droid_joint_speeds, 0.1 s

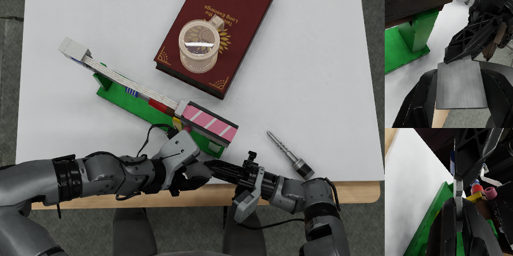R joints -11 -25 17 44 -75 -75 -31, 206 -47 100, 35 94 -3, 51 -16 85, 5. L joints -68 51 -95 -20 -91 19 6, 196 -26 116, 6 -72 -69, -83 -42 37, 42. Camera 125 -11 952, 18 -1 -98, -4 -100 0

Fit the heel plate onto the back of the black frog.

[-0.02, 0.01, 0.00, -0.02, 0.00, 0.01, 0.00, 1.00, 0.04, 0.02, -0.02, 0.02, 0.06, -0.08, -0.09, 0.36]
